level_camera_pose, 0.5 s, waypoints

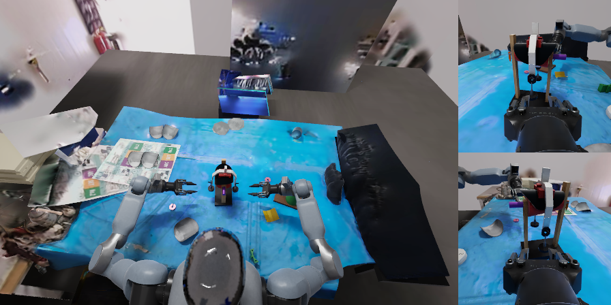R 155 1077 571, -86 47 19, 21 -2 98, 45. L -162 1071 577, 90 39 16, 18 -1 -98, 44. Camera 1242, 2 79 62, 100 -3 0
R539769393414547519521498598045 L459768394590539516518499402044

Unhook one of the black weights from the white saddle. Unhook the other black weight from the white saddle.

R526768404414551504504499600044 L473766403593536503503501400044
